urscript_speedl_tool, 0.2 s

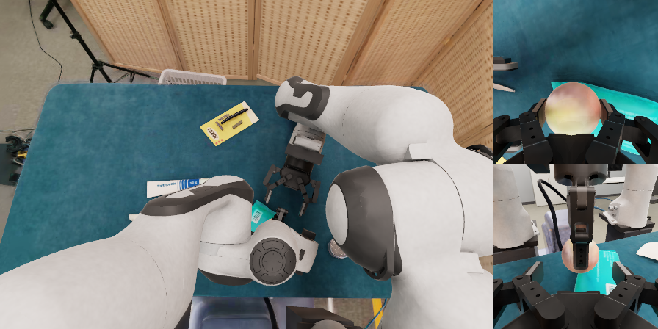R 101 740 167, -33 32 -89, -94 0 35, 85. L 74 759 109, 10 96 27, -34 29 -89, 60. Camera 866, 0 93 36, 100 0 0

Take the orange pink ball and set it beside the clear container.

speedl(in_tool([0.000, 0.018, 0.024, 0.00, 0.00, 0.00]), a=5) # right
rq_move(1) # right
speedl(in_tool([-0.006, 0.001, 0.001, 0.00, 0.00, 0.00]), a=5) # left
rq_move(193) # left
